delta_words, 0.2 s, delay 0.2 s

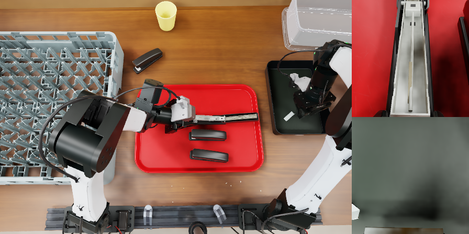R 431 759 256, 10 93 -36, 97 0 26, 39. L 57 770 237, 89 46 0, 1 -1 -100, 29. Camera 785, 0 95 31, 100 0 0

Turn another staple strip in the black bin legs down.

R left 4 up 42 away 18 tipaway 21 cw 6 close 5 L left 2 down 3 away 1 tipleft 1 close 29
